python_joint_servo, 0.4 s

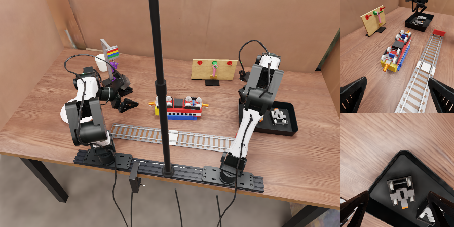R joints -15 108 87 -63 -7 -53, 381 -333 112, 17 7 -98, 62 -78 5, 84. L joints 24 60 42 -60 62 77, 217 184 194, 46 -76 -46, -86 -51 -1, 89. Camera -472 -96 919, 65 11 -75, 17 -99 0
right.servo_j([-0.260, 1.889, 1.525, -1.095, -0.128, -0.932])
right.gripper.move(0.084)
left.servo_j([0.416, 1.039, 0.726, -1.051, 1.081, 1.346])
left.gripper.move(0.089)

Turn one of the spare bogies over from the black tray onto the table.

right.servo_j([-0.343, 1.963, 1.592, -1.203, -0.038, -1.173])
